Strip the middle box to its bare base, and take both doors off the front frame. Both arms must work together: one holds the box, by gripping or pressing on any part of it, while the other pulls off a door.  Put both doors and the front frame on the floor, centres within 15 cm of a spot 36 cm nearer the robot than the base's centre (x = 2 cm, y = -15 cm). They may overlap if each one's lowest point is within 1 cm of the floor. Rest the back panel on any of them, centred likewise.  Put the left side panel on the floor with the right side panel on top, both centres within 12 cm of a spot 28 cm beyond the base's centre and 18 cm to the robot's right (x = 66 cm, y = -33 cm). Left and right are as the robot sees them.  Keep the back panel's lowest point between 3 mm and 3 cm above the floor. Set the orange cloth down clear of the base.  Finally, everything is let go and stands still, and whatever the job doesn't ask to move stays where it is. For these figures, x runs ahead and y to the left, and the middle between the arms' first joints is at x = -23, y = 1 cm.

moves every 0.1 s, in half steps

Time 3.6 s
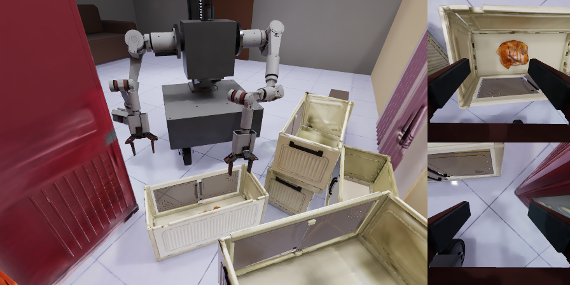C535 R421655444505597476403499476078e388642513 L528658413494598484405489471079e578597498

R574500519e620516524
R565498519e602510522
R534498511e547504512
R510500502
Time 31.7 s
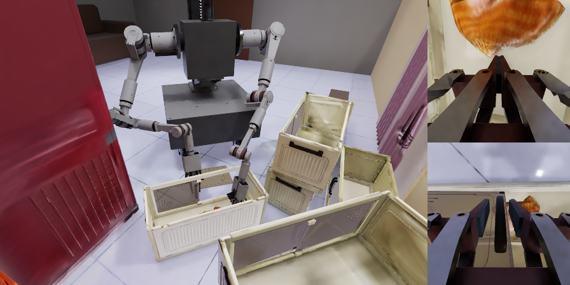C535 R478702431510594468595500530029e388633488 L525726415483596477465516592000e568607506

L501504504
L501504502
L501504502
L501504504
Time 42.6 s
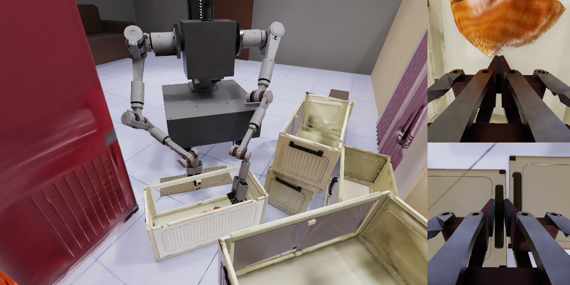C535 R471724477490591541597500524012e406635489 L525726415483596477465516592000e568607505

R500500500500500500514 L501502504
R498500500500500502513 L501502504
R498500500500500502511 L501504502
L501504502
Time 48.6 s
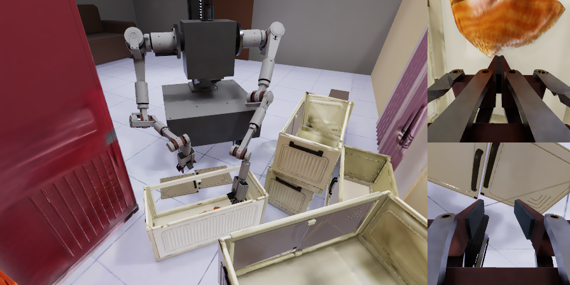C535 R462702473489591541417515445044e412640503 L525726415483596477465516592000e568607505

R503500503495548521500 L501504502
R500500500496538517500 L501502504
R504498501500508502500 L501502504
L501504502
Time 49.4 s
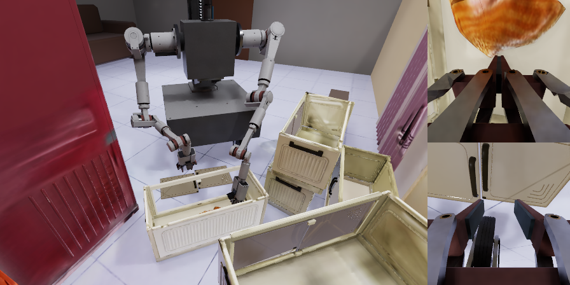C535 R462702473489591541407505464044e414641504 L525726415483596477465516592000e567607506

L501502504
L501504504
L501504502
L501504502
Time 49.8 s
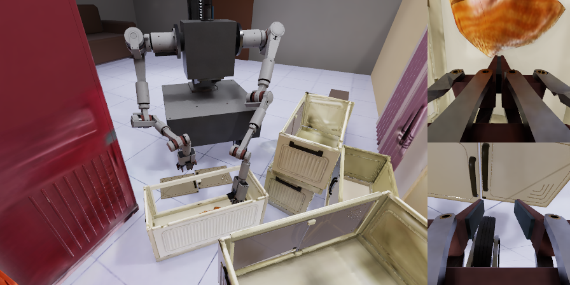C535 R462702473489591541407505464044e414641504 L525726415483596477465516592000e568607506

L501502502
L501502502
L501504504
R500498498500502500500e500500500 L501504504
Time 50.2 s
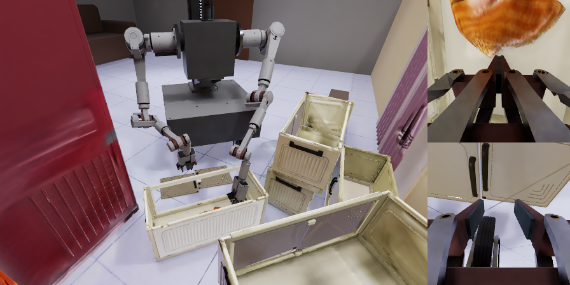C535 R462702473489591541407505464044e414641504 L525726415483596477465516592000e568607506

R502494490498510500500e499498496 L501504502
R505486481498518501500e498496491 L501504502
R509476471495526503500e502494484 L501502502
R511470464495534503500e500492484 L501502502
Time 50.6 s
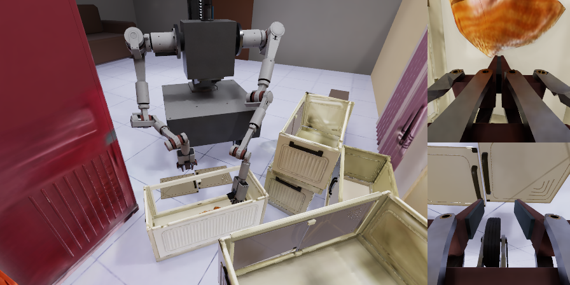C535 R464699469495591540402503479044e414640503 L525726415483596477465516592000e568607506

R512462452494540500500e500490477 L501504504
R514456446494546500500e498490475 L501504504
R513450441496550501500e499488473 L501504502
R512446437496554501500e499486471 L501504502
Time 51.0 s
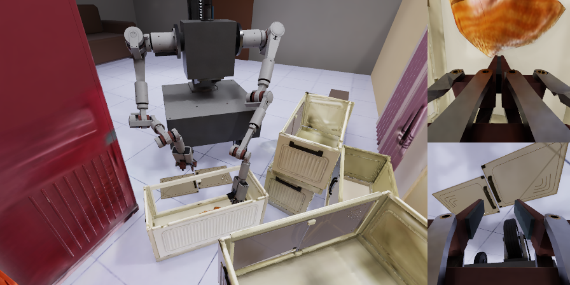C535 R467689458507593537401502515044e414638497 L525726415483596477465516592000e568607506

R510440435496556499500e497484470 L501502504
R510436435499556498500e498484468 L501502502
R508432434500558498500e498482467 L503504503
R506430436502558499500e500482469 L501504504
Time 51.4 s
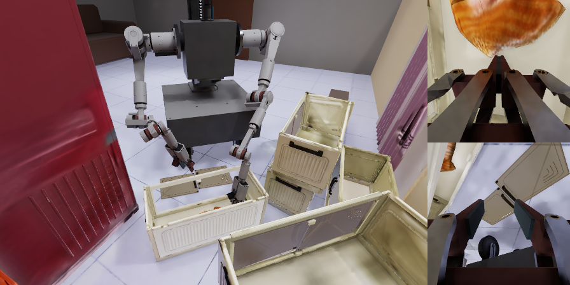C535 R469678446520593531414502551044e413635492 L525726415482596477465516592000e568607506

R504430437503556497500e499482471 L501504504
R503432441503552495500e497484472 L501502502
R501434447504548493500e496484474 L501504502
R500438452506544493500e498484477 L501504502
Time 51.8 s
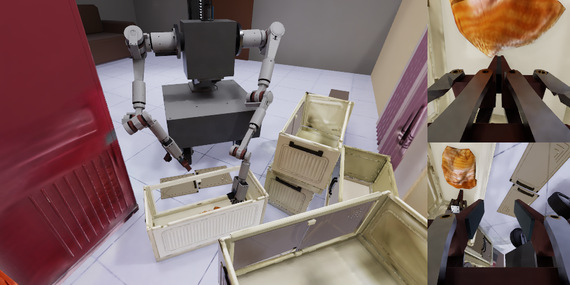C535 R470663434534591523441502581044e413631486 L525726415483596477465516592000e568607506

R496444458506540493500e497486479 L501504502
R497450462505534495500e497488481 L501504504
R497462472505526495500e498490485 L501502504
R497470479503518495500e499492489 L501504502
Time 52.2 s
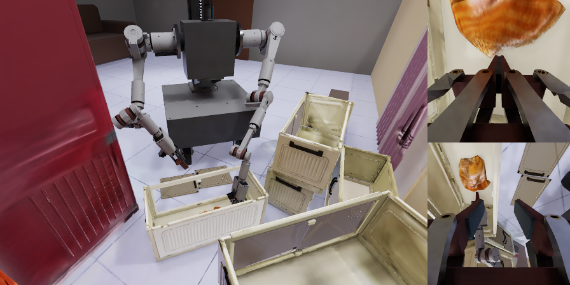C535 R469653426543589517465500594044e412628482 L525726415483596477465516592000e568607506

R497482489502512499500e500496494 L501504502
R499492496e500498498 L501502504
L501504504
L501504502
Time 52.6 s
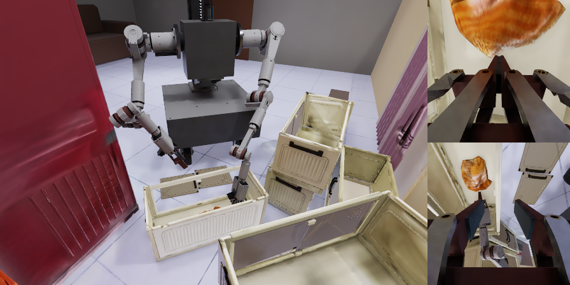C535 R469651425544588516468499595044e412628482 L525726415483596477465516592000e568607506

L501504502
L501504502
L501502502
L501502502
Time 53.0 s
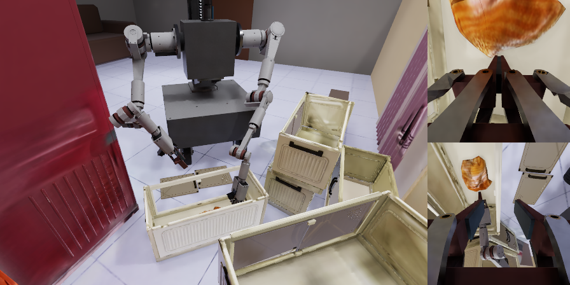C535 R469651425544588516468499595044e412628481 L525726415483596477465516592000e567607505

L503504505
L501504504
L501504502
L501502502
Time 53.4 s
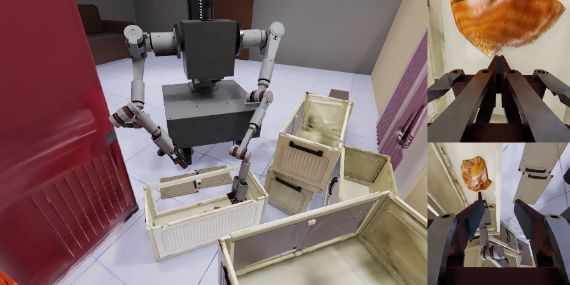C535 R469651425544588516468499595044e412628481 L525726415483596477465516592000e568607506

L501504502
L501504502
L501502504
L501504504
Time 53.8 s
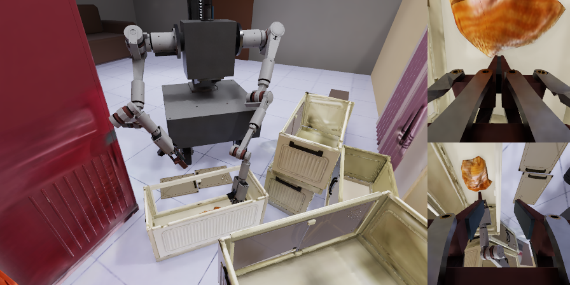C535 R469651425544588516468499595044e412628481 L525726415483596477465516592000e568607506

L501504502
L501502502
L503504505
L501504504
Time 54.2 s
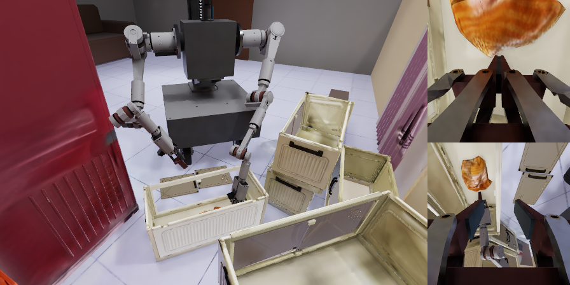C535 R469651425544588516468499595044e412628481 L525726415482596477465516592000e568607506

L501504502
R505534497e498510514 L501504502
R514608495e499530543 L501502502
R515664508e500542566 L501502504
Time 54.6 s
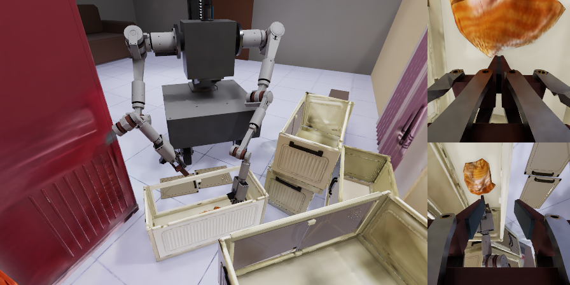C535 R471664423545588514469501595044e412631485 L525726415482596477465516592000e568607506

R510642519e499536560 L501504504
R502566515e499516527 L501504502
R500514506
L501504502
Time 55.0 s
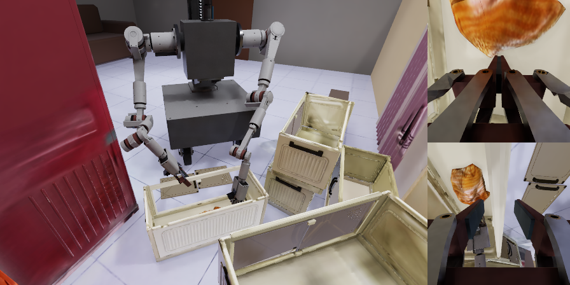C535 R471679426544588516469498595044e412635492 L525726415483596477465516592000e568607506

L501504504
L501502504
L501504502
L501504502
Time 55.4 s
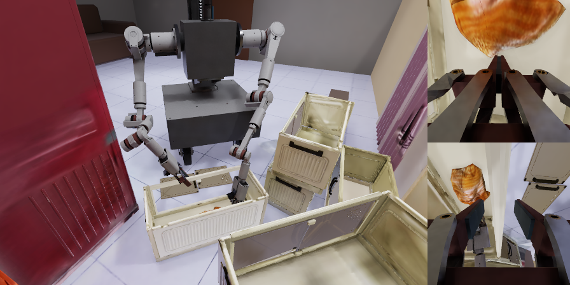C535 R471679426544588516469498595044e412635492 L525726415483596477465516592000e568607506

L501502504
L501504502
L501504502
L501502504
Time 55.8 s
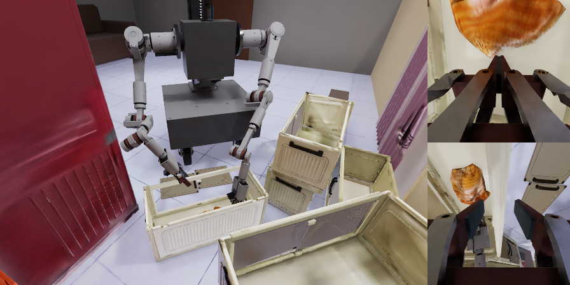C535 R471679426544588516469498595044e412635492 L525726415483596477465516592000e567607505

L503504503
L501504502
L501502504
L501504502
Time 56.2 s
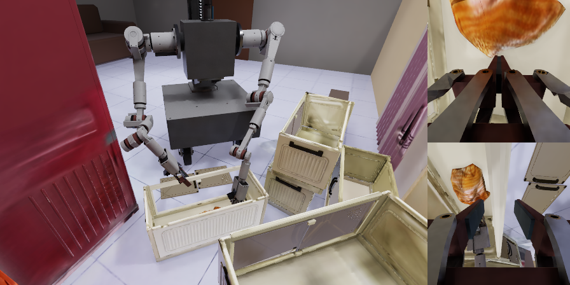C535 R471679426544588516469498595044e412635492 L525726415482596477465516592000e568608506

L501504502
L501502504
R500500500500498500460 L503504505
R500500500500498500460 L501504502
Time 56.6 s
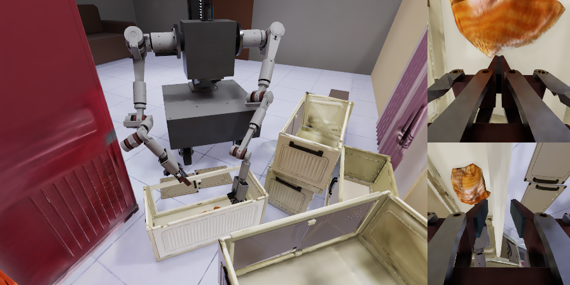C535 R471679426544588516468499595033e412635492 L525726415482596477465516592000e568608506

R500500500500500500467 L500504502
R500500500500500500487 L501502502
R500500500500500500491 L501502504
R500500500500500500491 L501504504
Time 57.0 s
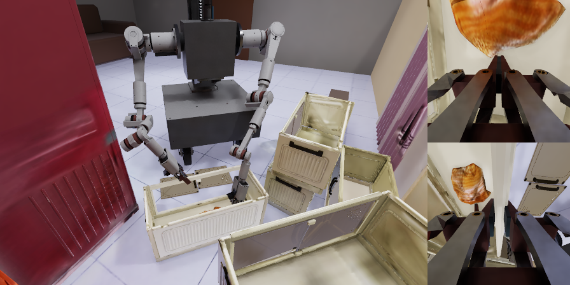C535 R471678426544588516468499595010e412635492 L525726415482596477465516592000e568608506

R500500500500500500491 L501504502
L501504502
L501504502
L501502502
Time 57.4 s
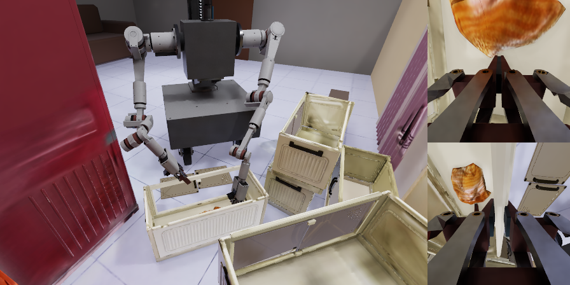C535 R471678426544588516468499595010e412635492 L525726415483596477465516592000e567607505

L501502504
R500498500 L501504504
R500494500 L501504502
R500492500 L501504502
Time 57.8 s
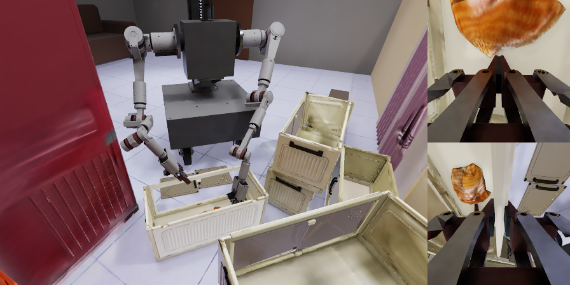C535 R471678426544588516468499595010e412635492 L525726415483596477465516592000e568607506

R500492498 L501504502
R499492498 L501502504
R500492498 L501502504
R500490498 L503504503
